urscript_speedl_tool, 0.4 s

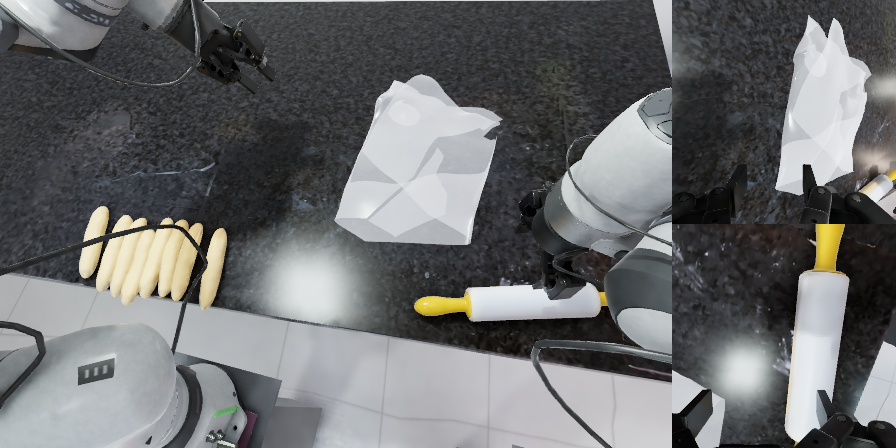R 231 602 215, -2 100 5, 10 5 -99, 88. L -201 493 541, 56 82 -9, 81 -57 -12, 50. Camera 717, -11 89 44, 99 13 0

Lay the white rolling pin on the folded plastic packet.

speedl(in_tool([0.015, 0.060, -0.003, -0.06, 0.03, 0.10]), a=5) # right
rq_move(0) # right
speedl(in_tool([0.000, 0.000, 0.000, 0.00, 0.00, 0.00]), a=5) # left
rq_move(111) # left
